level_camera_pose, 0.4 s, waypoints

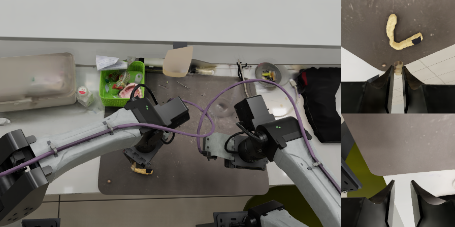R 290 758 182, -2 100 5, 6 -5 100, 25. L -12 776 174, 2 100 1, 80 -1 -60, 13. Camera 853, 9 92 37, 100 -10 0
R573690296498600505506495600025 L497694293502600501580499440013

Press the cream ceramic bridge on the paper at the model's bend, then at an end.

R581691293500600499502501600025 L505697292500600499584499445000
